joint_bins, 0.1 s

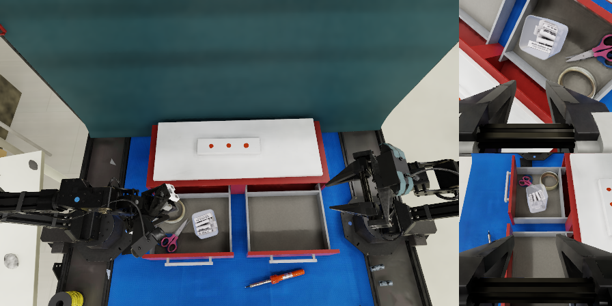R joints 0 -43 15 0 62 -1, 0 -195 429, 1 83 -56, 100 0 0, 45. L joints 0 -35 33 1 63 61, 4 190 258, 2 -49 -87, -50 75 -43, 31. Camera -158 30 1012, 41 0 -91, -2 -100 0

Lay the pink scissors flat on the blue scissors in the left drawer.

128 128 128 128 128 128 183 128 128 128 128 128 128 124
